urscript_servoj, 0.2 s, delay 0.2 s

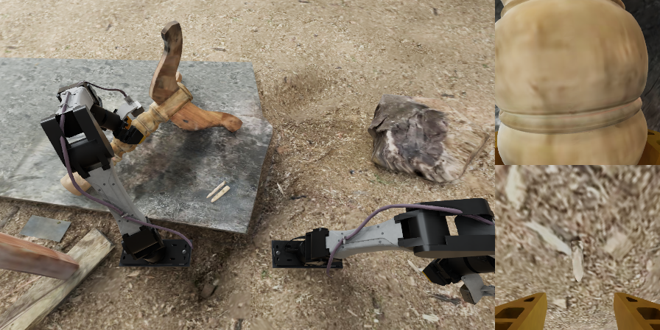R joints -96 122 90 -66 0 50, -37 -592 29, 3 15 -99, -56 82 11, 45. L joints 28 126 103 -71 33 77, 401 347 82, 20 -50 -84, -76 -63 19, 72. Camera -157 -47 838, 49 0 -87, 1 -100 0
servoj([-1.6812, 2.1356, 1.5635, -1.1486, -0.0033, 0.8748]) # right
rq_move(132) # right
servoj([0.4934, 2.2038, 1.7927, -1.2407, 0.5707, 1.3479]) # left
rq_move(60) # left

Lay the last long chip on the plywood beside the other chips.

servoj([-1.6825, 2.1521, 1.5191, -1.0910, -0.0112, 0.8726]) # right
rq_move(131) # right
servoj([0.4842, 2.2074, 1.7631, -1.1839, 0.5723, 1.3787]) # left
rq_move(170) # left
